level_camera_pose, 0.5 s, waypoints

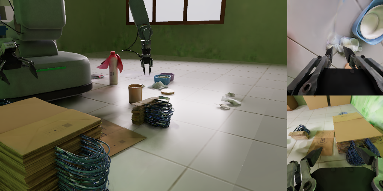R -443 186 786, 65 59 -48, -61 3 -79, 101. L 27 319 1572, 5 100 2, 98 -5 17, 33. Camera 413, 0 29 96, 100 0 0
R389546446565559452439503421101 L507580643505600502598495517033

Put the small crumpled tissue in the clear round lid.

L499583635501600500600499502044
